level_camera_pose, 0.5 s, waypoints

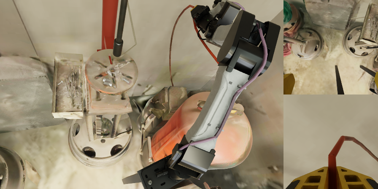R 338 478 681, -28 29 92, 74 67 1, 9. L -362 251 85, -21 88 42, 89 1 45, 94. Camera 567, 19 87 46, 98 -21 0
R584619420472529592574567501009 L409563271479588542589501545094

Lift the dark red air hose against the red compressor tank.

R585619421473527592574567503000
